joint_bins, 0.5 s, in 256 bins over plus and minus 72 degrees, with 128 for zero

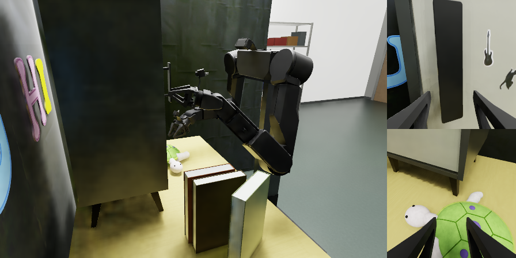R joints 14 27 -1 -104 -27 20 28, 367 -254 166, 79 37 -49, 42 -91 0, 41. L joints 18 -16 -20 124 16 12 -32, 460 121 487, 93 -31 21, -31 -95 -1, 55. Camera 676 933 651, -32 -88 -34, -94 35 0

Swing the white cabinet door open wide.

135 148 120 129 111 163 91 11 128 128 128 128 128 128 127 0
